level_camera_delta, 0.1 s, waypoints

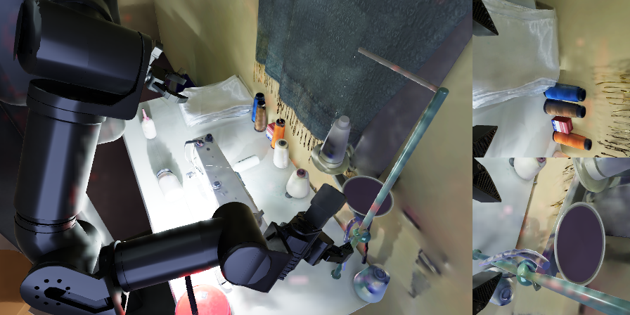R 220 690 371, 56 68 47, 66 -2 -75, 85. L -177 767 999, 80 58 14, 17 2 -99, 103. Camera 910, 0 75 66, 100 0 0

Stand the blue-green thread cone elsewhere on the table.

R540520450492493510499
